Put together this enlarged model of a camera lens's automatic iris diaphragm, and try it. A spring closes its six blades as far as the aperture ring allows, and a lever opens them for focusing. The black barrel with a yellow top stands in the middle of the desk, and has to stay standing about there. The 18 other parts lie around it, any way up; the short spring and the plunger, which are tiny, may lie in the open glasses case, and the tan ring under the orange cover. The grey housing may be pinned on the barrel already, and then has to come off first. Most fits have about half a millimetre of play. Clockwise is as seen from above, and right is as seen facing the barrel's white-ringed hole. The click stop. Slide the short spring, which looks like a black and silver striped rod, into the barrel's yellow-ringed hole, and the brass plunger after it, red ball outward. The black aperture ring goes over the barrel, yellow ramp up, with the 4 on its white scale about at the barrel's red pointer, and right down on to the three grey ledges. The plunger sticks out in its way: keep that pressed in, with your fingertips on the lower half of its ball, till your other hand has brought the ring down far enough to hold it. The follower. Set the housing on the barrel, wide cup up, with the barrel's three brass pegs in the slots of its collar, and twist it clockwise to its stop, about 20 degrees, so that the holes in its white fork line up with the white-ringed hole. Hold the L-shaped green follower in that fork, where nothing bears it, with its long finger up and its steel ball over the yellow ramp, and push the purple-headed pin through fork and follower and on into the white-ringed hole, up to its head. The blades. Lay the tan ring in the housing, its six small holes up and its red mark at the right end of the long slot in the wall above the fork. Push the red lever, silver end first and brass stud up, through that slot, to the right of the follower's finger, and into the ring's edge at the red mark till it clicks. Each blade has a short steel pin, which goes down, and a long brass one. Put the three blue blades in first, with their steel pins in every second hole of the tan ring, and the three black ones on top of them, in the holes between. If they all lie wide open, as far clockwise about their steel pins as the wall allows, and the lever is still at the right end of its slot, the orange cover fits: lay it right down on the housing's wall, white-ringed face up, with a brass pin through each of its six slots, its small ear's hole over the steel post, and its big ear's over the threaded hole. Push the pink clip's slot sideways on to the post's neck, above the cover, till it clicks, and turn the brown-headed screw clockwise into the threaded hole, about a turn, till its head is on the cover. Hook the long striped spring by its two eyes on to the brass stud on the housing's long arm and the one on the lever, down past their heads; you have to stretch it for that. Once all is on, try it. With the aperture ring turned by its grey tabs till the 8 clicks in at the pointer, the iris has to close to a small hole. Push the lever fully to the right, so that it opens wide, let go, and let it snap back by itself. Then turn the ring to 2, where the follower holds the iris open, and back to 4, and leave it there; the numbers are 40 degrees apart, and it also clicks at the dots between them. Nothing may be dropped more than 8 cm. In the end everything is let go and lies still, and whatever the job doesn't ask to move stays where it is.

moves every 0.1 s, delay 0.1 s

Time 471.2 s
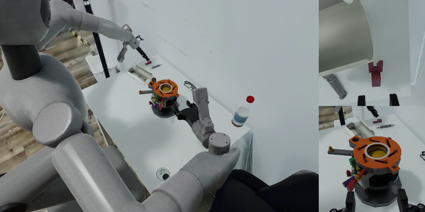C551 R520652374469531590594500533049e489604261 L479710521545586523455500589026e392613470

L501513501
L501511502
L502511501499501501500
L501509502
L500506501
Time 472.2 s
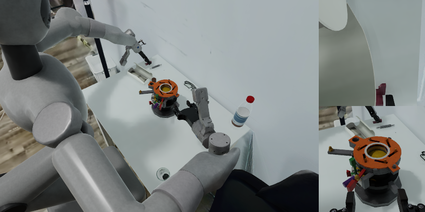C551 R520652374469531590594500533049e489604261 L482718522544587522455500590018e400620466

L499503501
L499502500
L499501500
L499502500
L499502500
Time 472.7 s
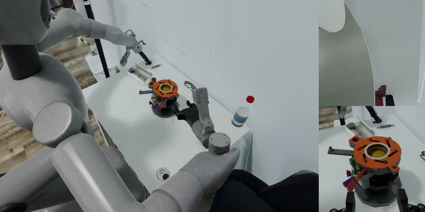C551 R520652374469531590594500533049e489604261 L482719523544587522455500589018e401620466

L498501499
L498501499
hold
hold
hold
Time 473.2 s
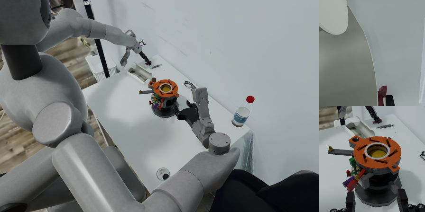C551 R520652374469531590594500533049e489604261 L482719522544587522456500590018e401620466

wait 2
L499501501501500500483
L499500501501500500483
L500500500500500500490
L500500500500500500490
L500500500500500500490
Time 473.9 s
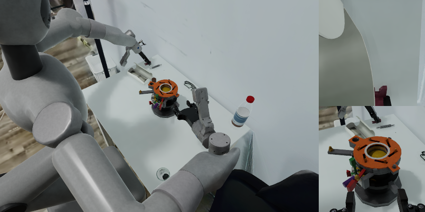C551 R520652374469531590594500533049e489604261 L482719522544587522456499590011e400619466

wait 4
L501490500
L501479500
L506465497
L511457491499502499490
L520463483499504498490
L524473481499505498490
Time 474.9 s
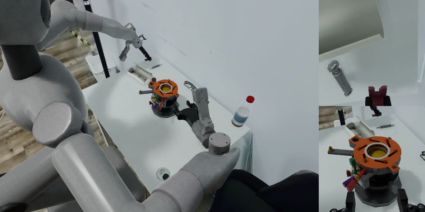C551 R520652374469531590594500533049e489604261 L484706519544588521457500590011e397612469

L525479476499505498490
L519484484499503498490
L519486482499504499490
L522485477499505499490
L527482472499506498490
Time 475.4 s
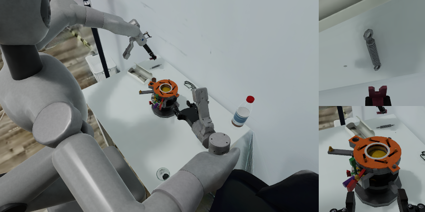C551 R520652374469531590594500533049e489604261 L493699510546587516464501593011e399607468

L518487482499504499490
L518487481500504499490
L521486476499505498490
L526484469499506498490
L517488480499504499490
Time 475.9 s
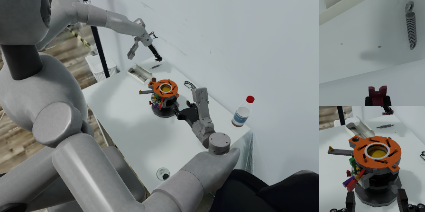C551 R520652374469531590594500533049e489604261 L502693499548587512472502596011e403604466

L517488479499504499490
L519487475499505499490
L524485468499507498490
L516489478500505499490
L515489477500504499490
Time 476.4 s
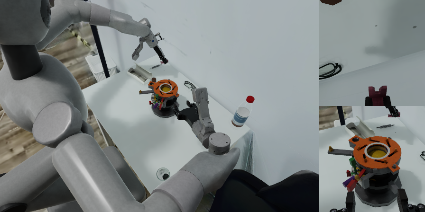C551 R520652374469531590594500533049e489604261 L510688487549587507481503598011e407601464

L518487472500505499490
L521485466499507499490
L514489478499505499490
L514490477499505499490
L516489471500506499490
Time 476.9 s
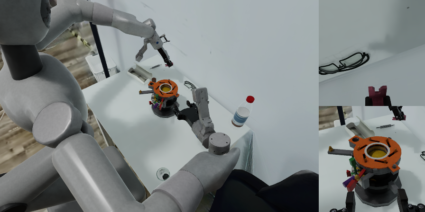C551 R520652374469531590594500533049e489604261 L516684475549587502489504599011e412599461

L519486465500507498490
L512490477500504499490
L511490476499504499490
L514489469500506499490
L516487463500507499490
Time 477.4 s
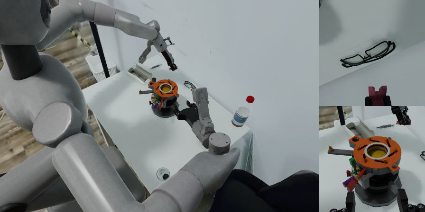C551 R520652374469531590594500533049e489604261 L522680462550587498498503600011e416597458

L511491475500505499490
L510491476500505499490
L511491468500506499490
L513489461499508499490
L509492474499505500490
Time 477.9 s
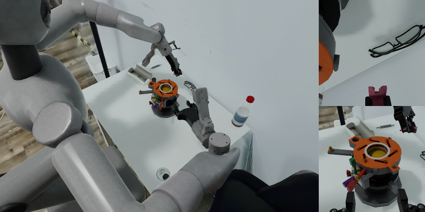C551 R520652374469531590594500533049e489604261 L527677447550587493509503600011e420595454

L508492475500505499490
L509492469501506499490
L510491461501508499490
L507493473500505499490e506504494
L505495473500505499490e505505495
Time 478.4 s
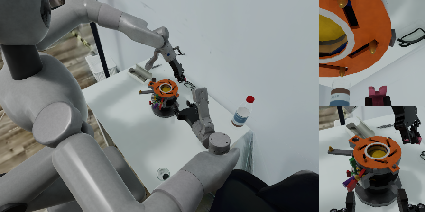C551 R520652374469531590594500533049e489604261 L531674433549587489519501598011e425594449

L505498466500506500490
L506497462500508500490
L505496473500506499490
L504500481500504499490
L503504482500503499490
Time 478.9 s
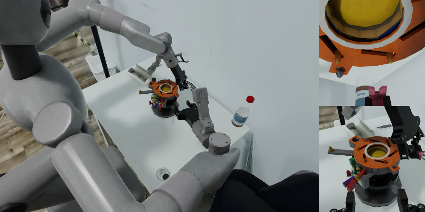C551 R520652374469531590594500533049e489604261 L532674420547587486529500596011e428595446

L502507482500503500490
L501505486
L501504488500502500490e502510500
L501503491e501511501
L501502490498501500490
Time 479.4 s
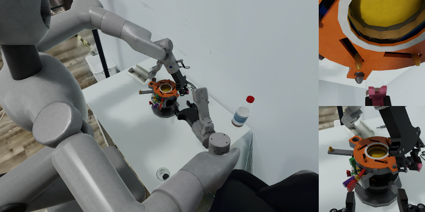C551 R520652374469531590594500533049e489604261 L532678413547587485533499594011e430597444

L502501492499502499490
L502501491
L501502492
L501501493
L501499495
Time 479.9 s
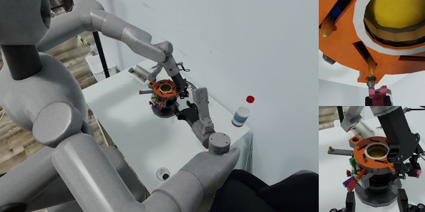C551 R520652374469531590594500533049e489604261 L532679411547587484534499594011e430599444

L501498496
L501498497
L501498497
L502498497
L502498497
L502498497
L501498498
L501498498
L501498498
L502497498
L502497498
L501498499
L501498499
L501498498
L499498499499501500490
L496497499
L497497500
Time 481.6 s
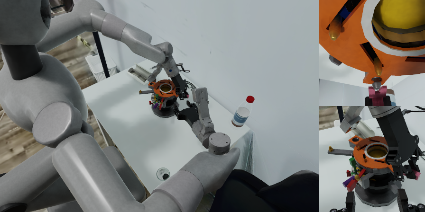C551 R520652374469531590594500533049e489604261 L532679410546587483535500594011e430599444

L497497500500501500490
L496497500
L497497500
L500498500
L501497500
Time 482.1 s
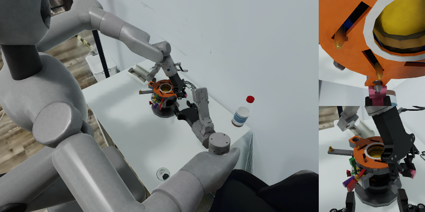C551 R520652374469531590594500533049e489604261 L530679410546587482536500593011e429599445

L501497500
L501498500e500504501
L501498499e500505500
L501499498
L501498499
L501498500
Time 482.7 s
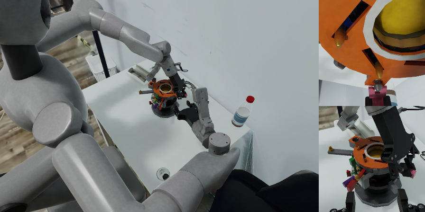C551 R520652374469531590594500533049e489604261 L530679410546587482536500593011e429600446

L501498500
L501498499
L501498499
L501498499
L501498499
L501499500499500501490
L500501500
L500501500
L499502500
L498501500
L497501501
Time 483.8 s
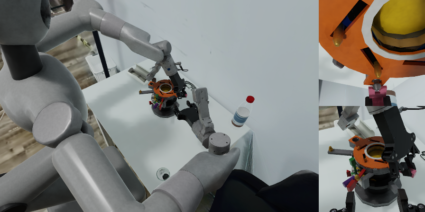C551 R520652374469531590594500533049e489604261 L530679410545587482536501593011e429600446

L497500502
L497500501
L497499501
L497499502
L497499502
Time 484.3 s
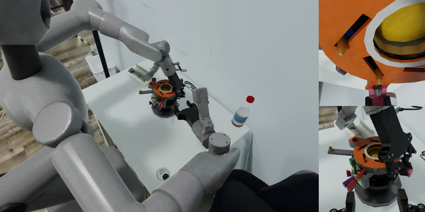C551 R520652374469531590594500533049e489604261 L528679411545587482536501593011e428600447

L497499501
L497499501
L498499501
L499498501
Le498504503
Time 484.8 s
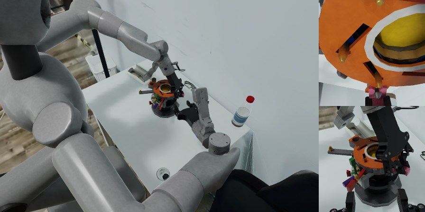C551 R520652374469531590594500533049e489604261 L526679411545587482536501593011e426600448

Le498504502
hold
hold
hold
L501499500500499500514
L501499500500499500508
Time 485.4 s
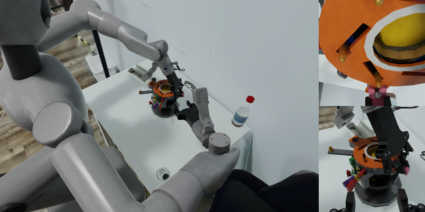C551 R520652374469531590594500533049e489604261 L526679412545587482536501593012e426601449

L500500500500500499505
hold
hold
hold
hold
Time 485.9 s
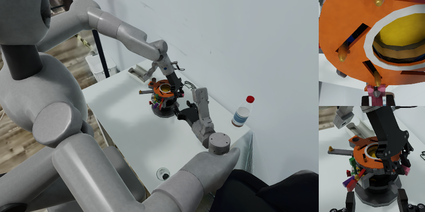C551 R520652374469531590594500533049e489604261 L526679412546587482536501593019e425600450

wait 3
L495490502
L490481504
L499478517499497499526
L508483528498494497526
L508489523499495498516
L509496523499493498500
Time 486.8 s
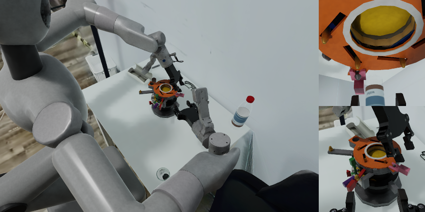C551 R520652374469531590594500533049e489604261 L526672419548586483531502595043e422598453

L512500529499491497500
L512504534498490497500
L507506534498488497500
L503508535498487497500
L501507530498489498500
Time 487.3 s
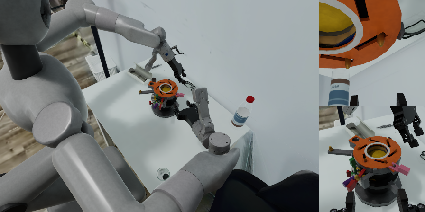C551 R520652374469531590594500533049e489604261 L531673434555583490514502599044e420601455

L496509530499488499500e492504507
L492512531499486499500
L490514527500489500500
L485516523499490501500
L481516523499488501500
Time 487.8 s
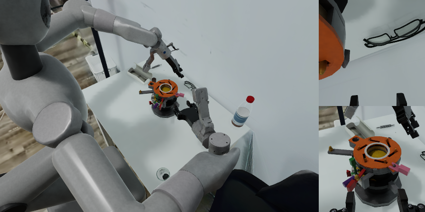C551 R520652374469531590594500533049e489604261 L528678449558581501492504600044e415605459

L482514521499489501500
L481514516499490501500
L477516516499488501500
L474517515499489502500
L473517513499490502500
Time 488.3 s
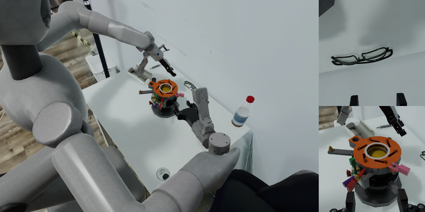C551 R520652374469531590594500533049e489604261 L517686460555583513471504596044e407609464

L472517512500490502500
L471517510500490502500
L469518508499491503500
L467519507499491503500
L470518506500492503500
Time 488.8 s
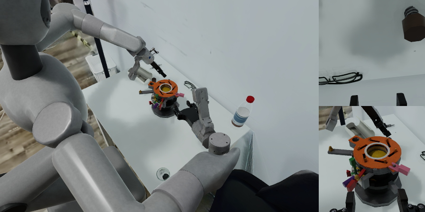C551 R520652374469531590594500533049e489604261 L503693466549584522453504588044e399612468

L480513503500495503500
L483510501500496502500
L483510501500496502500
L482511501500497502500
L486509501500498502500
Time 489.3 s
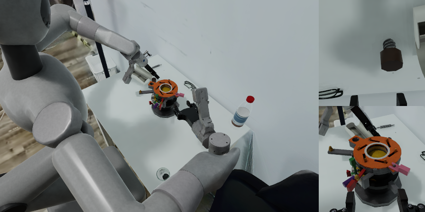C551 R520652374469531590594500533049e489604261 L493698468544586527445502583044e394614470

L488508501500498502500
L490506500
L491506500500498501500
L492506500
L492506499499499502500
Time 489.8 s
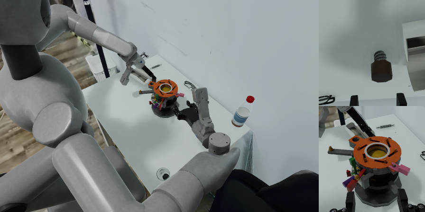C551 R520652374469531590594500533049e489604261 L489701468542586529442502581044e391615470

L491506501
L493504501500499501500
L496504500
L498503499
L498503500
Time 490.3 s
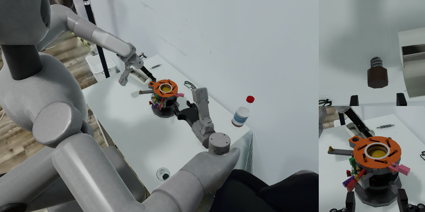C551 R520652374469531590594500533049e489604261 L487702468541587529441502580044e390615470

L498503500
L498503500
L498502500
L498502500
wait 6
L502509502500500501496
L503515503
L503517502
L502514502
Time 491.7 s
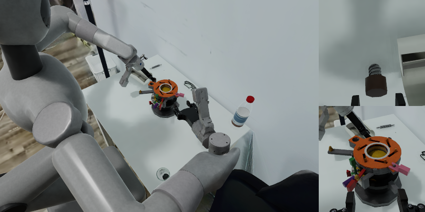C551 R520652374469531590594500533049e489604261 L487706469540587529441501580041e392616470

L502511502
L503509501500499501500
L503507501
L503507501
L502507501
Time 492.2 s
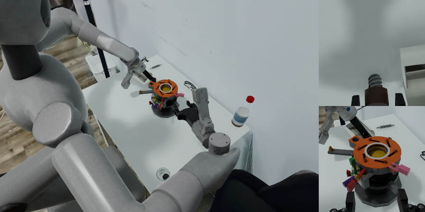C551 R520652374469531590594500533049e489604261 L488710470539587529440500580041e394618469

L501505500
L501504500500501500493
L502504500500501500493
L501503500500500500495
hold
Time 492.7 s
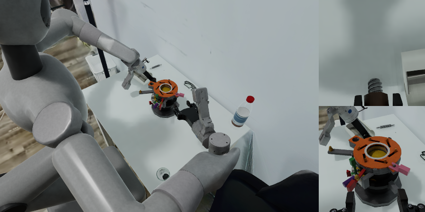C551 R520652374469531590594500533049e489604261 L489712471539587529440500580035e395619468

hold
hold
L500501499500500500467
L500500500500500500467
L500500500500500500474
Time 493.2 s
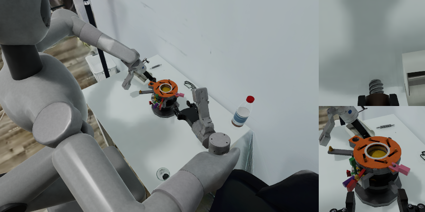C551 R520652374469531590594500533049e489604261 L489712471539587529440500580027e395619468

L500500500500500500474
L500500500500500500474
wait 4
L500491500
L500481500
L503465499
L504455497
L505449488500503499490
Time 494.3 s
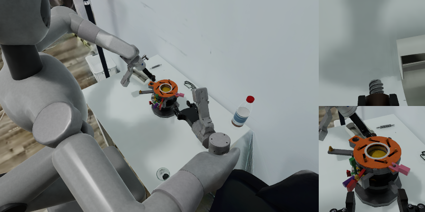C551 R520652374469531590594500533049e489604261 L488704470538588529440499580027e394615469

L504447481500505499490
L505448473500505498490
L504451469500506498490
L503455464500507499490
L503457463500507499490
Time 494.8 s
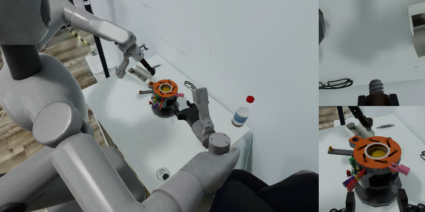C551 R520652374469531590594500533049e489604261 L488681458540588525447500585027e392605470

L504462457500509498490
L504466455501509498490e512472494
L503483466500506499490e512476494
L501498482501504499490
L499506489
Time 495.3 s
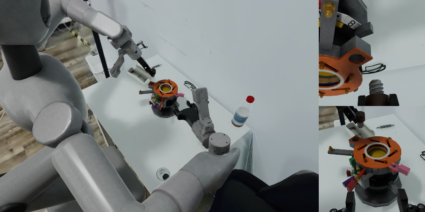C551 R520652374469531590594500533049e489604261 L489667439544588520457500590027e397596468

L499506490500502500490
L499505492e505488496
L500504493500502501490e506484495
L501501495
L500503495
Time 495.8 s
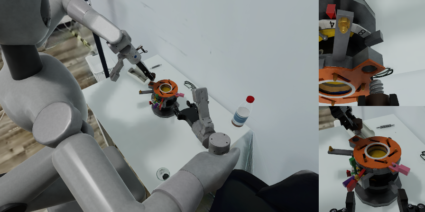C551 R520652374469531590594500533049e489604261 L489670435544588519460500592027e399593467

L499503494500501500490
L499503495e503492497
L500502498e502491497
hold
hold
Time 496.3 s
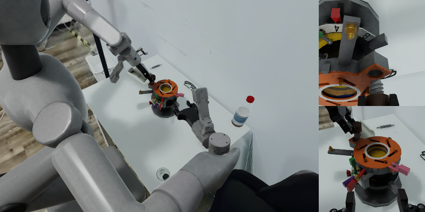C551 R520652374469531590594500533049e489604261 L489671433544588519461500592027e400591466

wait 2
L499502499
L499505498501500499490
L498506498
L497504498
L499502499e500496499
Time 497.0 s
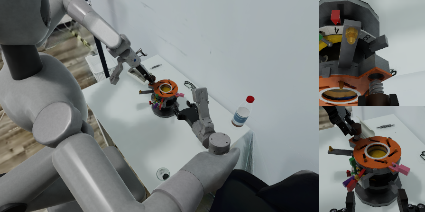C551 R520652374469531590594500533049e489604261 L489672433545587519461500592027e401591466

hold
hold
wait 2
L500501500
L500503500
L500504501
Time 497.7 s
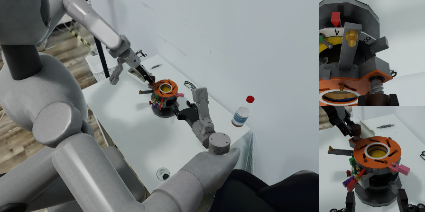C551 R520652374469531590594500533049e489604261 L488673432545587519461500592027e401590466

L499505501500500499490
L499506501
L499507500e501497499
L498509499e502497498
L498510499
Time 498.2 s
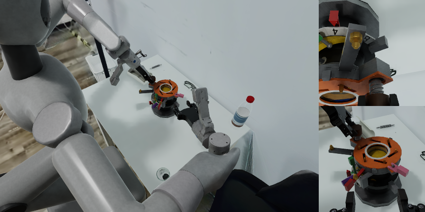C551 R520652374469531590594500533049e489604261 L489674433546586520461500592027e401590466

L500500500500500500490
L500500500
hold
hold
hold
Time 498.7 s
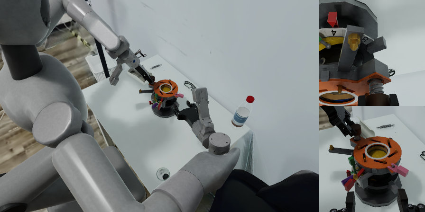C551 R520652374469531590594500533049e489604261 L488673433546586520461499592027e400590466

L499500499500502500490
L499500498499504500490
L500500499499504501490
L500500501500503501490
L501500502
L501501502
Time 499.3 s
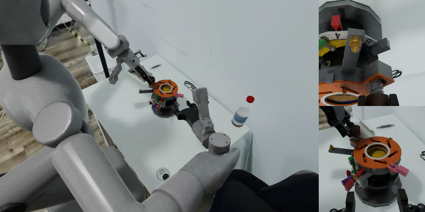C551 R520652374469531590594500533049e489604261 L488674432546587517466500594027e399590466

L501501503
L500501503
L499501502
L499501502
L498501502
L498501501
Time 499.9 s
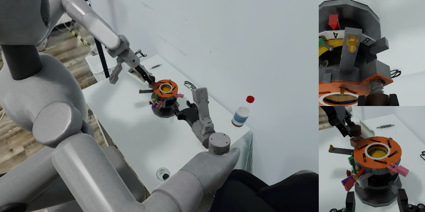C551 R520652374469531590594500533049e489604261 L488674433547587517466500594027e399590466

L498501500
L499501500
hold
L500501501
L500503501
L500504501
L500503500
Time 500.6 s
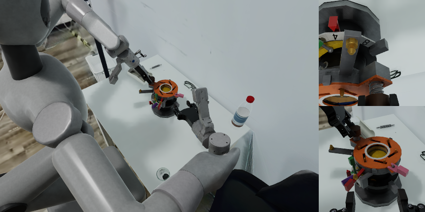C551 R520652374469531590594500533049e489604261 L488674433547587517466500594027e399590467

hold
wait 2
L500503501
L500504501
L500503500
hold
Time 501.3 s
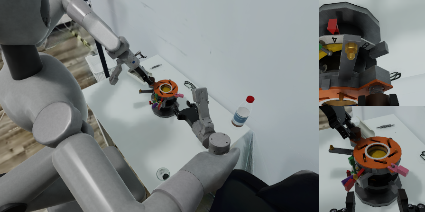C551 R520652374469531590594500533049e489604261 L488676433546587517466500594027e399591467

hold
hold
L500500500500500500517
L500500500500500500517
L500500500500500500514
hold
